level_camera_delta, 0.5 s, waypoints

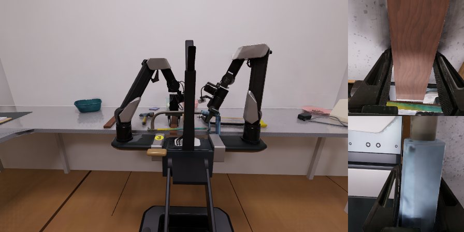R 189 306 869, -42 91 -1, 2 2 100, 25. L 0 373 965, 0 100 -7, 100 0 -2, 42. Camera 389, 0 31 95, 100 0 0

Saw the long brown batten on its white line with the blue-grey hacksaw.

R516495502501500502475 L500500500500500500458
